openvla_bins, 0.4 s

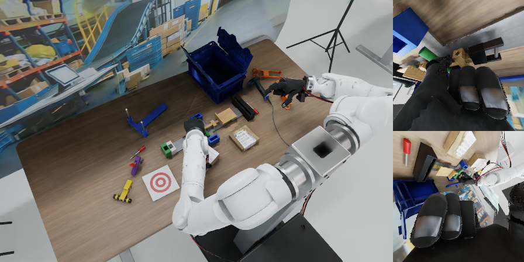R 344 -128 1223, -60 80 -8, 77 55 -31, 72, tips -44 -99 194, -36 -194 195, -19 -128 102, 4 -122 105, 16 -120 95. L 16 -3 1359, 42 22 88, -57 -69 45, 10, tips -12 122 191, -14 148 192, -21 118 118, -1 114 120, 10 115 110. Camera 1187, 0 -53 -85

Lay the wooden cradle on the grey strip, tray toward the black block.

128 128 128 128 128 128 194 128 128 128 128 128 128 128 128 128 128 128 128 128 128 128 128 128 129 128 128 128 0 128 128 128 128 128 128 128 128 128 128 128 128 128 128 128
